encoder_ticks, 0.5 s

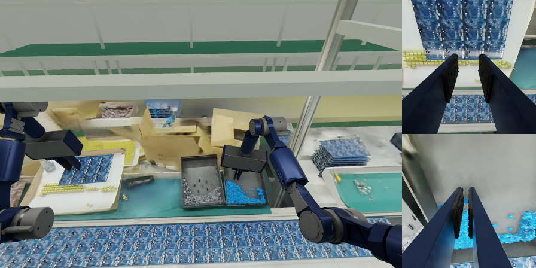R joints -44 107 94 -55 -14 87 17, 656 -151 73, 24 4 -97, -16 -98 -8, 6. L joints -137 -85 89 -80 -6 114 -3, 623 471 174, 24 -4 -97, 5 -100 6, 26. Torso joints 507. Base. Camera 115 0 687, 81 -1 -59, -1 -100 -1
1549,3264,3116,1422,1888,3040,2239,6,484,1078,3059,1134,1975,3349,2019,26,507,0,0,2048

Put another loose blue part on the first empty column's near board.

1424,3273,3040,1140,1898,3289,2175,2,484,1078,3059,1134,1975,3349,2019,26,507,0,0,2048
